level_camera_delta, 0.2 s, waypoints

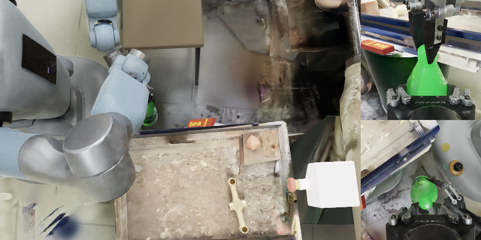R -128 1117 269, 0 100 1, -87 -1 50, 28. L -124 1209 252, 43 54 -72, -86 0 -51, 74. Camera 1656, 0 98 18, 100 0 0

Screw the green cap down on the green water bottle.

R499501497499530500495 L500500500500500500459
